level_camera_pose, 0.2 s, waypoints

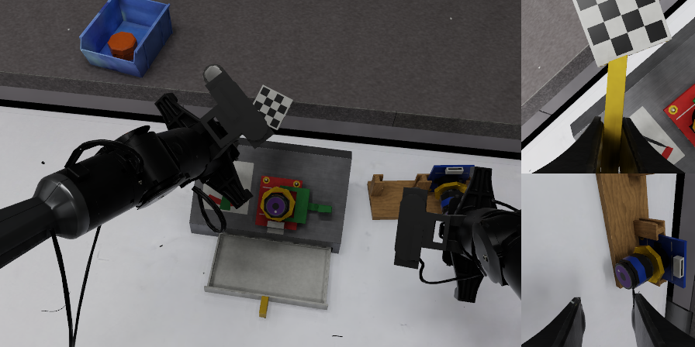R 256 645 372, 9 82 57, 13 -58 81, 31. L -44 575 461, 31 65 69, 62 41 -67, 10. Camera 758, 0 81 58, 100 0 0
R564661343509582557513442581031 L489644365531565569562541433010

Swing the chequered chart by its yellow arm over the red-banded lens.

R564661343510582557514442580030 L489642366534563570564538434034
